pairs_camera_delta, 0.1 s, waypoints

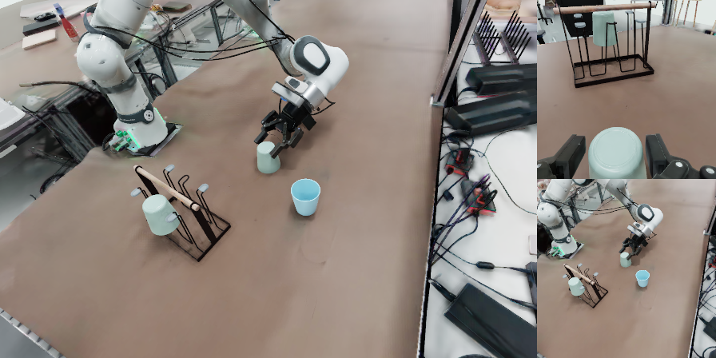R -14 -92 855, -65 76 8, -58 -56 59, 63. Camera 648, -12 -66 -74

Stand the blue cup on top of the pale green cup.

position x=+1 y=+0 z=+0 rotation rx=-0.5 ry=-0.4 rz=+0.6 grip=+1
